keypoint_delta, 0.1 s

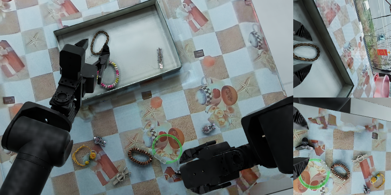R 102 962 26, -44 89 -15, -32 0 95, 53. L -134 983 351, 23 53 82, 96 0 -27, 43. Camera 1018, 0 98 21, 100 0 0

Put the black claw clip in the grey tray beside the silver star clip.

R500500500498500504501500496 L498485500503500500494500502
